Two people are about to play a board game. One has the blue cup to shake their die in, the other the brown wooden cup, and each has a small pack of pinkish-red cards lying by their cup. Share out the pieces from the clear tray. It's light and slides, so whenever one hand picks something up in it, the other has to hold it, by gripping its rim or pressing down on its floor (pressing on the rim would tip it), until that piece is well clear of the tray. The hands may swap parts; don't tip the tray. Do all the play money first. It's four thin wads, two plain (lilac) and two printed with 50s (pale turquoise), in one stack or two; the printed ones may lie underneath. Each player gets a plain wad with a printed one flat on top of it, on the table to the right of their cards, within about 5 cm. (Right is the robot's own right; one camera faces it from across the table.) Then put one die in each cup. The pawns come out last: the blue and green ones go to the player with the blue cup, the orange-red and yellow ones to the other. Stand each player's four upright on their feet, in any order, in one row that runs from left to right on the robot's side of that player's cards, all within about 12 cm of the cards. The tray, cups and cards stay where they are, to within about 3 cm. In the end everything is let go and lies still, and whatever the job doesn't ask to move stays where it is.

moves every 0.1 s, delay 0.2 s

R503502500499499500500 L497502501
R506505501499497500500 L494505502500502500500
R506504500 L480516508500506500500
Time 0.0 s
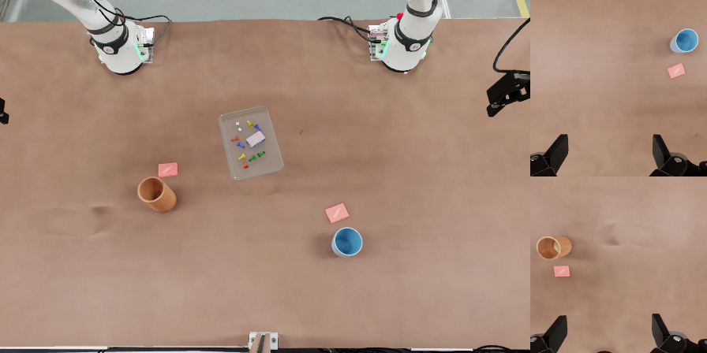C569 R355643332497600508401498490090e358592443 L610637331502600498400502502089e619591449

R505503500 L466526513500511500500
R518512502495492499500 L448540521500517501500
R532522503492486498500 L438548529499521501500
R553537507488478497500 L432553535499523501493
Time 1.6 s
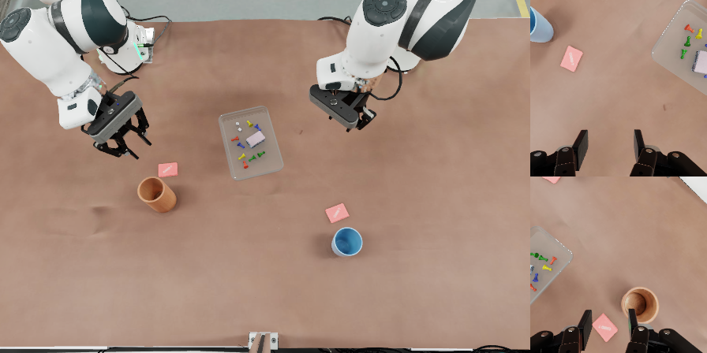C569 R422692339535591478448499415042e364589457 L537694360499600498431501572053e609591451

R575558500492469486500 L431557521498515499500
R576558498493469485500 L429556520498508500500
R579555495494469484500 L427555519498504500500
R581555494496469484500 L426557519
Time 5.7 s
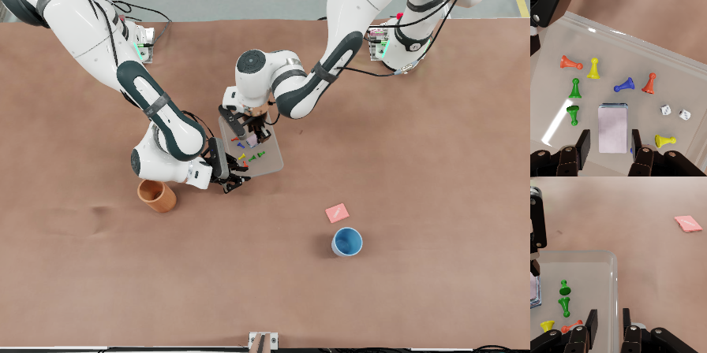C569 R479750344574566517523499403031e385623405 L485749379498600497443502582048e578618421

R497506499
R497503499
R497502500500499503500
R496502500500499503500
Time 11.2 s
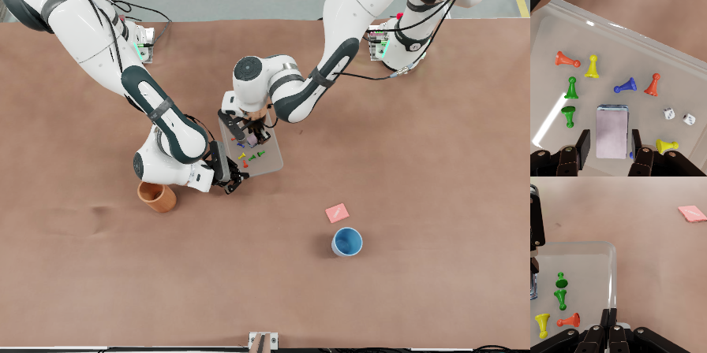C569 R478752344572567518524500403004e385625404 L484752380501600500441500581048e576621420

L498503500
L499503500
L499503500
L499502500
L499502500
L499502500
L499502500
L499502500
L499502500
L499502500
L499502499
L499501499
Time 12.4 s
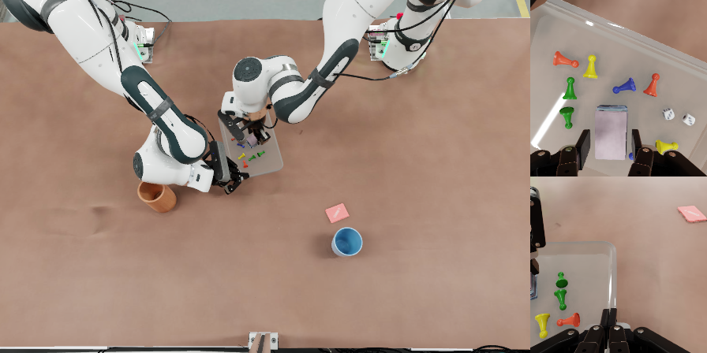C569 R478752344572567518524500403004e385625404 L484753380501600500441500581048e576621420

hold
hold
hold
hold
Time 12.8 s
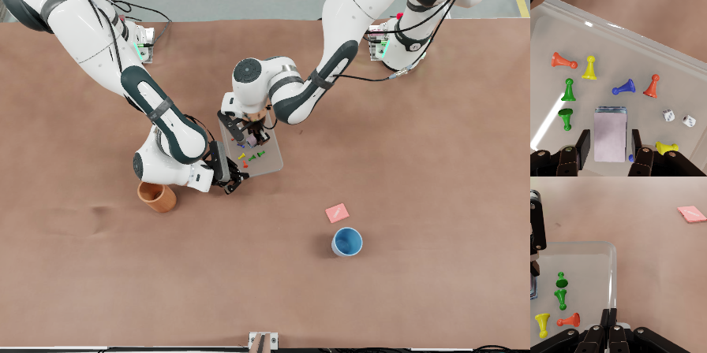C569 R478752344572567518524500403004e385625404 L484753380500600501442500581048e575622419

L500499500500500500460
L500499500500500500460
L500500500500500500460
L501500501500500500467
L501500501500500500467
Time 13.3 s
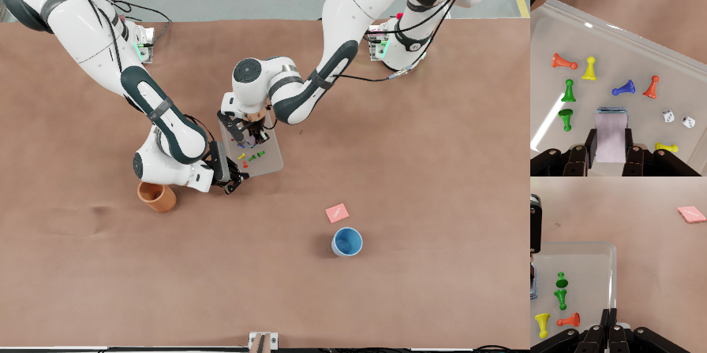C569 R478752344572567518524500403004e385625404 L484753380500600501442500581033e575622419

L501500501500500500467
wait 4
L501494501
L501489501
L501477500
L502465500
L508456492500507500490
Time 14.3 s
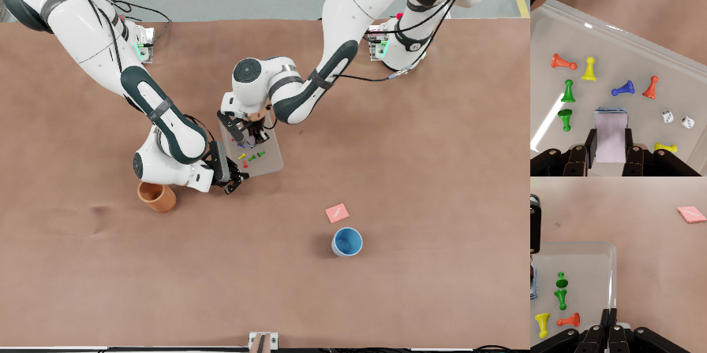C569 R478752344572567518524500403004e385625404 L484753380500600501442499581033e576621419

L515451484499512500490
L530458466499526500490
L542467452499537499490
L554483439500547499490
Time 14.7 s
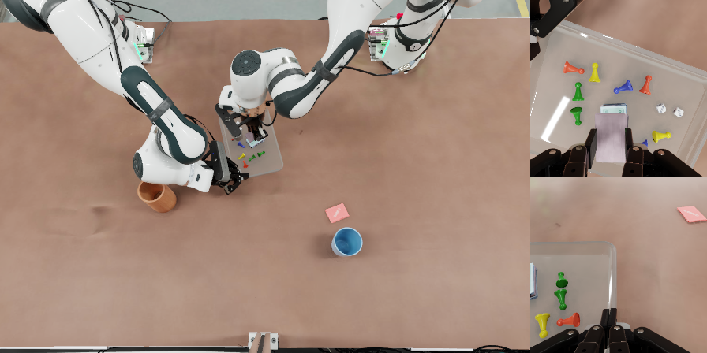C569 R478752344572567518524500403004e385625404 L485741376500600500452500588033e580617420

L560495432500553499490
L561504428499557500490
L559508427498559500490
L555512427498560499490
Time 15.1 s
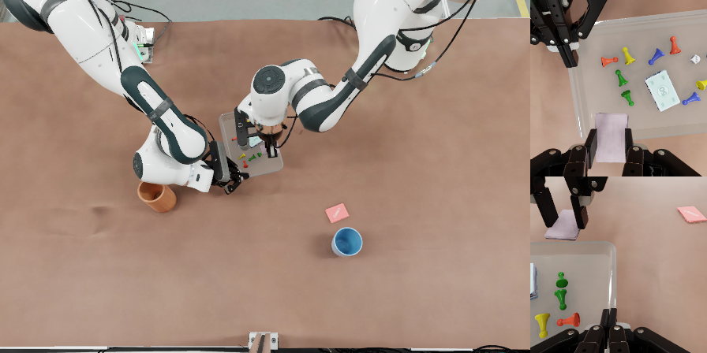C569 R478752344572567518524500403004e385625404 L499737359500600502495498600033e588615416

L551514426498560500490
L547521425498559500490
L546527424498558500490
L539533434498550499490
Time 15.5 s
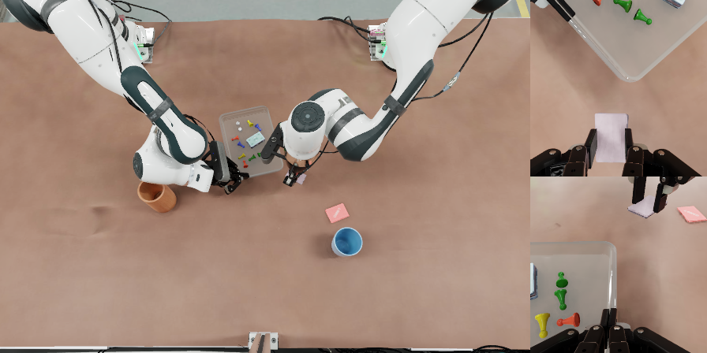C569 R478752344572567518524500403004e385625404 L518740337500600502555499584033e598619407

L531536443499542499490
L517533462499527499490
L506529476499517499490
L499522487498509499490
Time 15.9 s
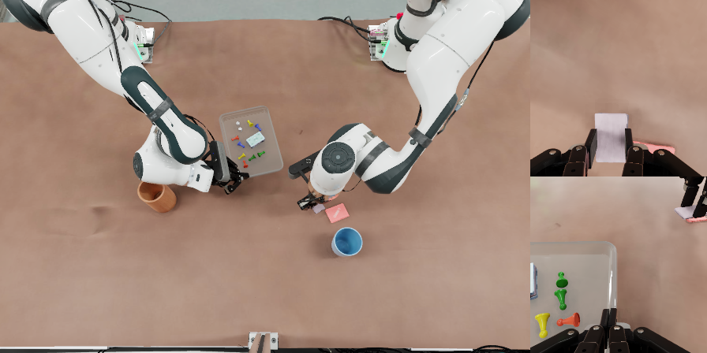C569 R478752344572567518524500403004e385625404 L533750317499600502590500543033e605630397

L497516492497505499490
L498510493497503498490
L498506492497502499490
L498503492496501499490
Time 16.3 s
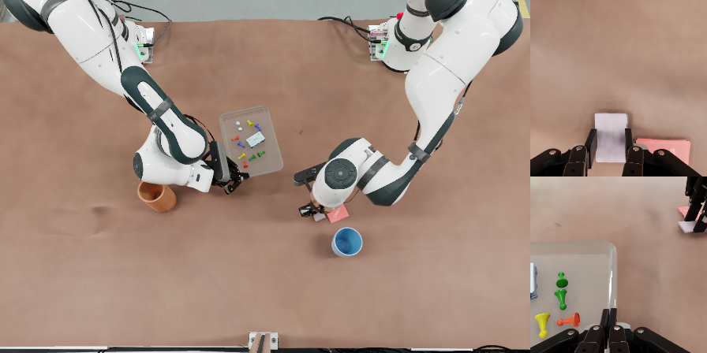C569 R478752344572567518524500403004e385625404 L533757316499600503593500537033e606636394

L498502492496501499490
L498502492496501499490
L499502493496501498490
L499502493496501498490
L499502493497501498490
L499502493497501499490
L499502493497501499490
L500502493497501499490
L500501493497501499490
L500501493497501499490
L500501493497501499490
L500501493497501499490
L500501493497501499490
L499501494497501499490
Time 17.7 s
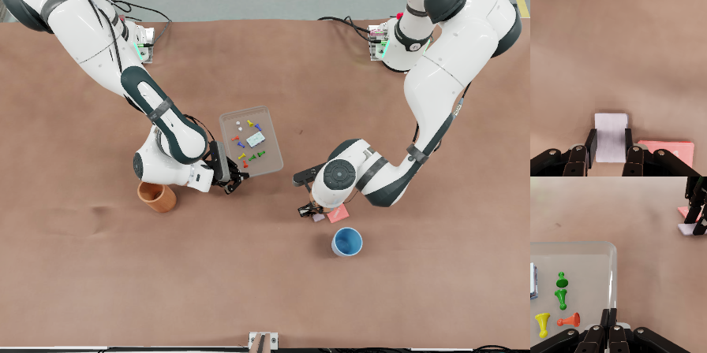C569 R478752344572567518524500403004e385625404 L533757315499600503593500537033e605637394

L498502496
L498501498
L498501499
hold
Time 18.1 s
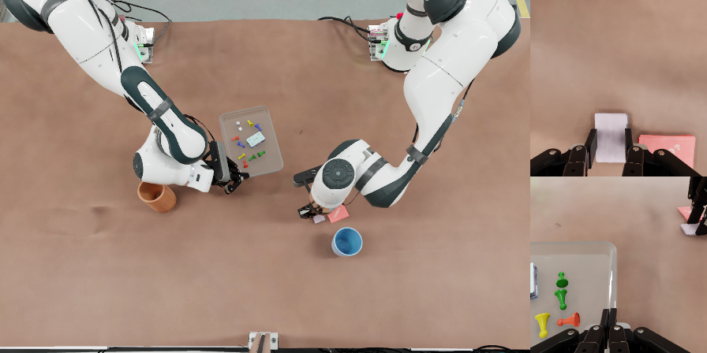C569 R478752344572567518524500403004e385625404 L533757314500600501594500535033e605637394

hold
hold
hold
hold
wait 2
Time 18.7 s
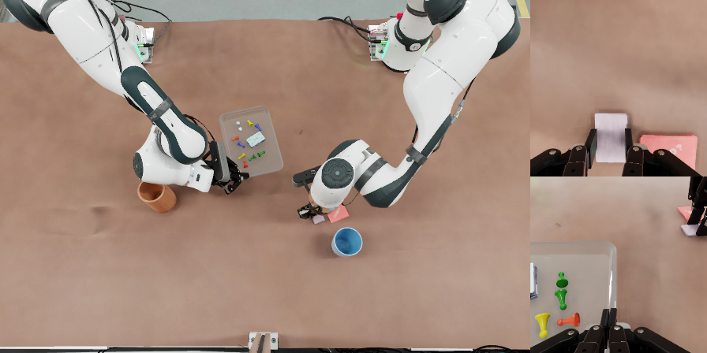C569 R478752344572567518524500403004e385625404 L533757314500600500594500535033e605637393

hold
L500500500500499500514
L500500500500500500512
L500500500500500500512
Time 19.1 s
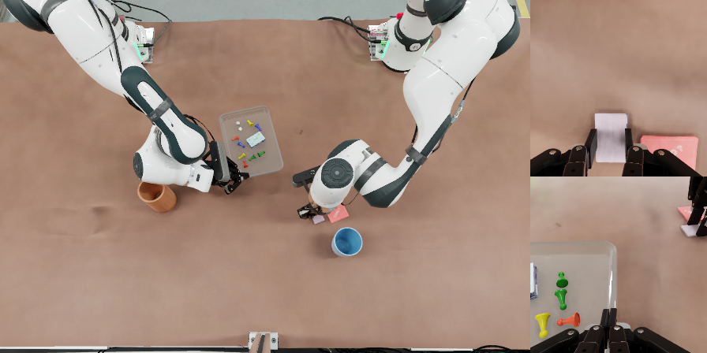C569 R478752344572567518524500403004e385625404 L533758314500600500593500536033e605637393

L500500500500500500506
hold
hold
hold
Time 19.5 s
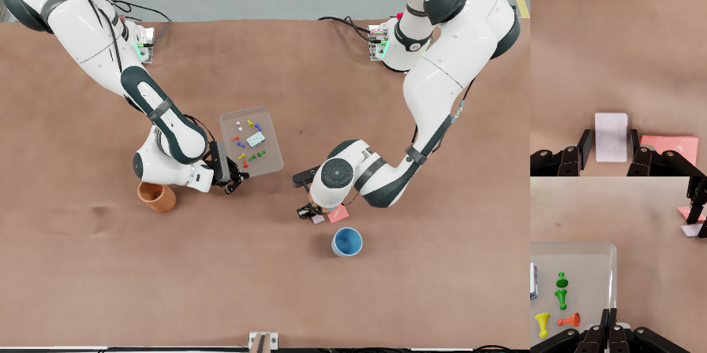C569 R478752344572567518524500403004e385625404 L533757314500600500593500536045e605637394

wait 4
L500494500
L500489500
L500478501
L501468503500499499500
L495461516500490499500
L489457530501481499500
L476464554502466499500
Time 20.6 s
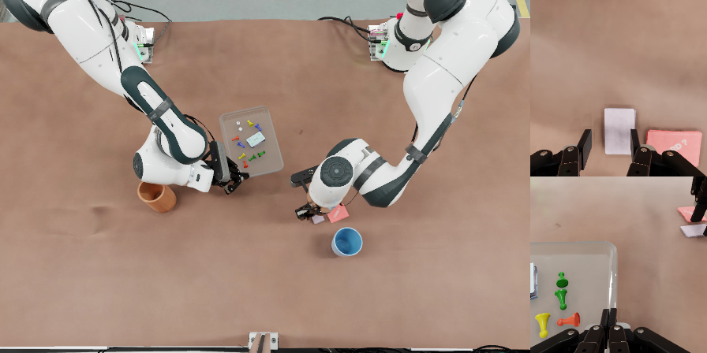C569 R478752344572567518524500403004e385625404 L530752312499600498592502538045e604635395

L466474574503454499500
L458482588503445499500
L456487591502442499500
L475490566501457499500
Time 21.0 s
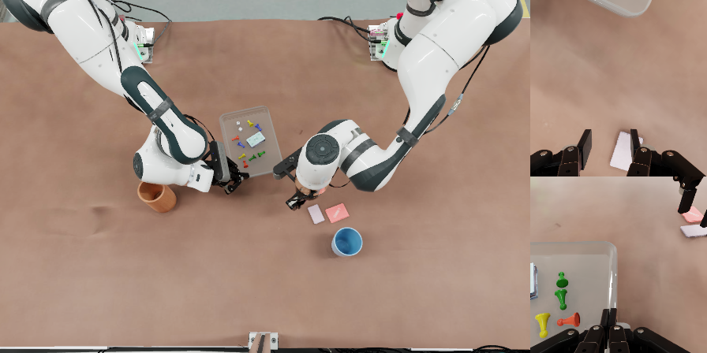C569 R478752344572567518524500403004e385625404 L517745327498600498569502572045e600628400

L477490563500456499500
L476490562501451501500
L485491548501460501500
L477492557501457501500
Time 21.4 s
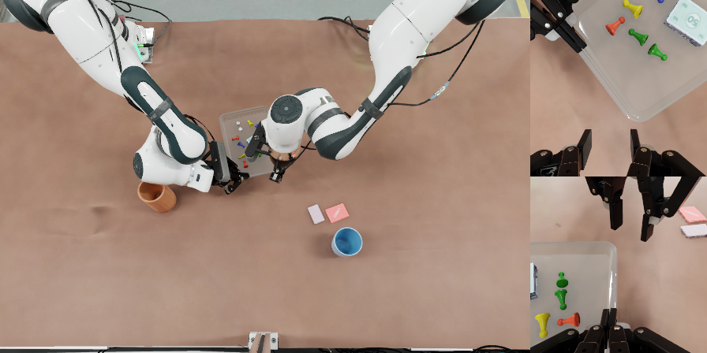C569 R478752344572567518524500403004e385625404 L503744348499600498526502596045e591622408

L472492562501452501500
L481493549501461501500
L479498550500462500500
L479503549501460501500
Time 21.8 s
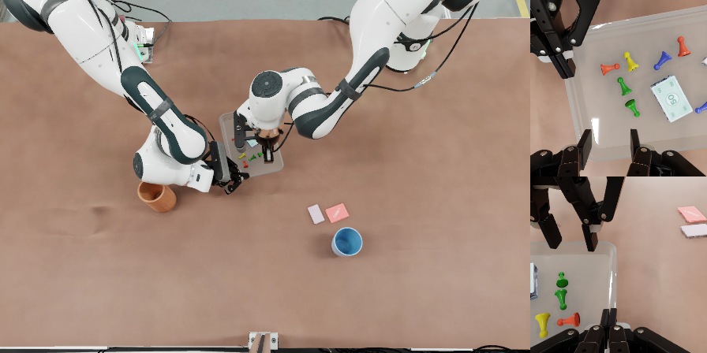C569 R478752344572567518524500403004e385625404 L491744365499600498483502598045e585619415

L485508539501466501500
L491512530501474501500
L500513515501485501500
L506514504502491501500
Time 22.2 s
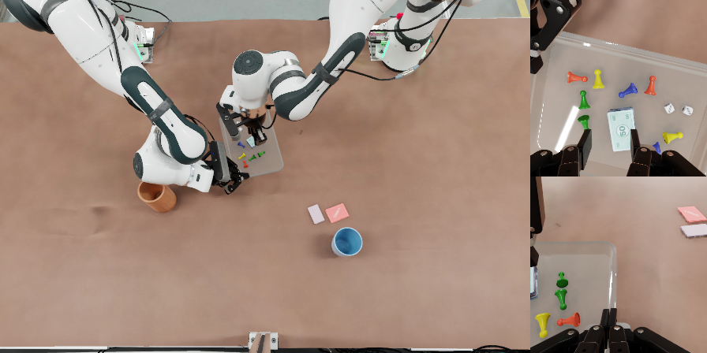C569 R478752344572567518524500403004e385625404 L482746378499600496451503587045e578619420

L508511499502495501500
L508509498502496501500
L507504500502497500500
L506501502502497500500
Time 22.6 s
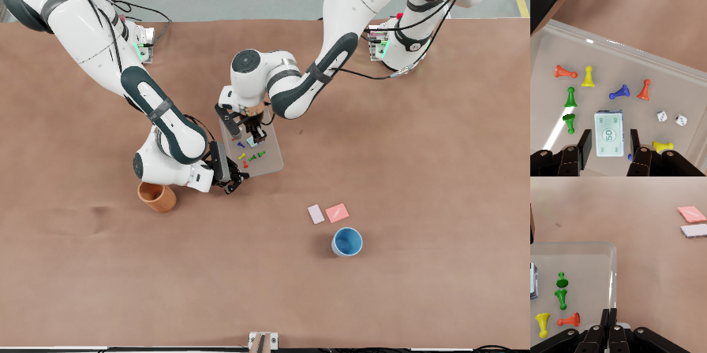C569 R478752344572567518524500403004e385625404 L482750379499600496447503585045e576620421

L505499502
L505498501
L505498501
L505498501
L505498501
L505498501
L505498501
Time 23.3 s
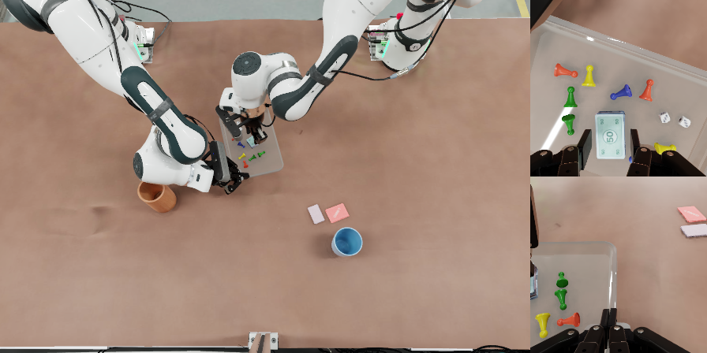C569 R478752344572567518524500403004e385625404 L483751379499600497446502584045e576620420

L505498501
L504497502
L503496502
L503496502
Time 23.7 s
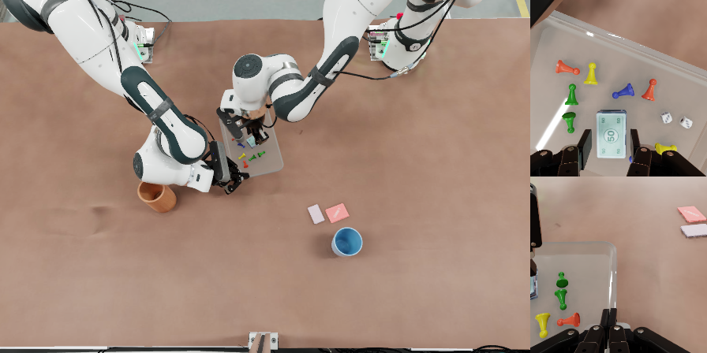C569 R478752344572567518524500403004e385625404 L483751379499600498444501583045e576620420

L503496501
L503496501
L503496501
L503496501
L503496501
L503496501
L503497501
L502498501
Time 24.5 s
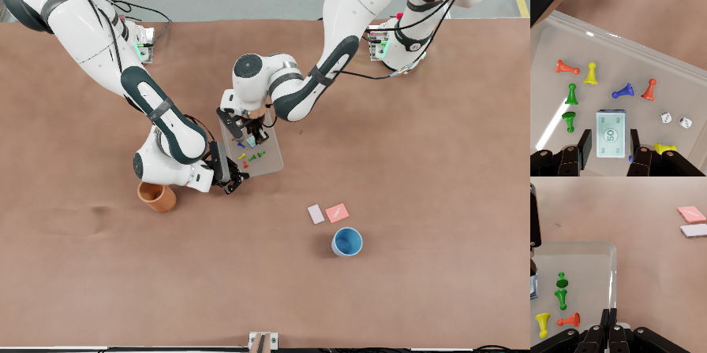C569 R478752344572567518524500403004e385625404 L483751379499600498443501582045e576620421

hold
hold
hold
hold
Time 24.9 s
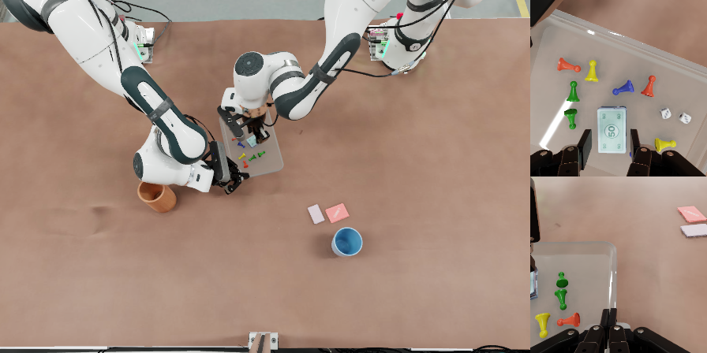C569 R478752344572567518524500403004e385625404 L484750379499600498444501583045e576619421

hold
L499504499
L500506499
L500509499502500499500
L500512500
L498513500
L498514500503499499500
L497512500
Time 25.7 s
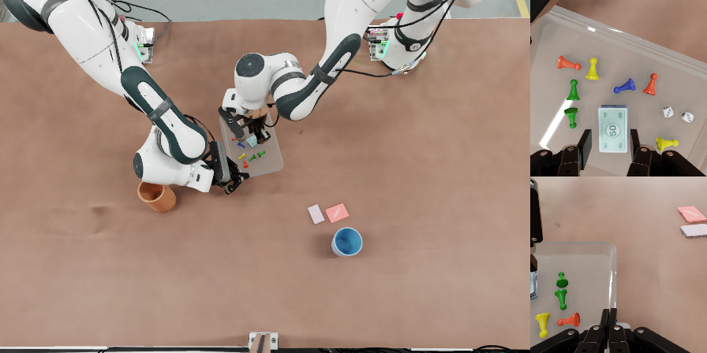C569 R478752344572567518524500403004e385625404 L485751379499600498445501583045e576619421

L496511499
L495508497
L494507497
L494506497
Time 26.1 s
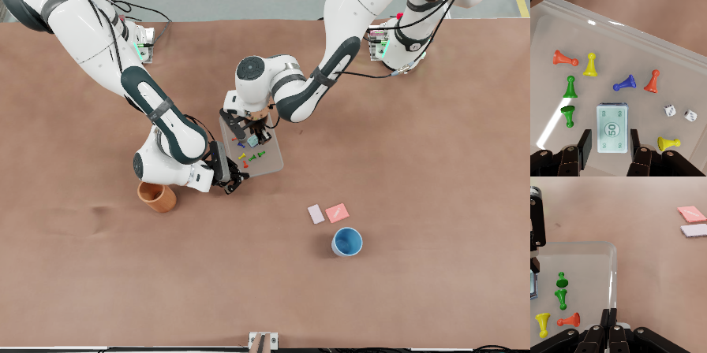C569 R478752344572567518524500403004e385625404 L486753380500600499444501583045e576620420

L494506497
L494506497
L494506497
L494506497
L494506497
L495504498
L497502499
hold
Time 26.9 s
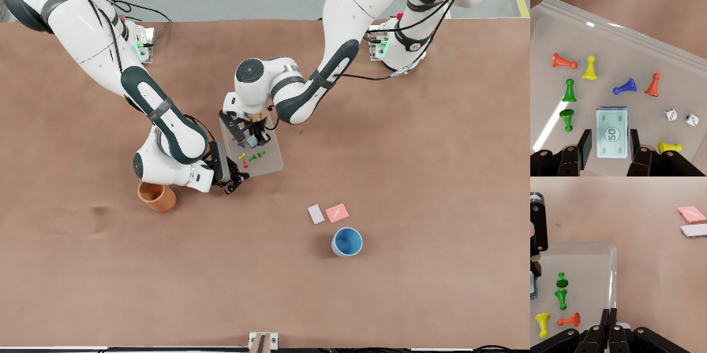C569 R478752344572567518524500403004e385625404 L485754379500600500444500583045e575621420

hold
hold
hold
hold
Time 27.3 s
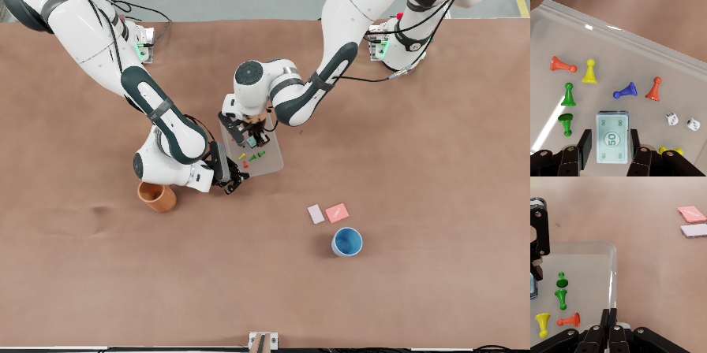C569 R478752344572567518524500403004e385625404 L484755379500600500444500583045e575622419

hold
hold
hold
hold
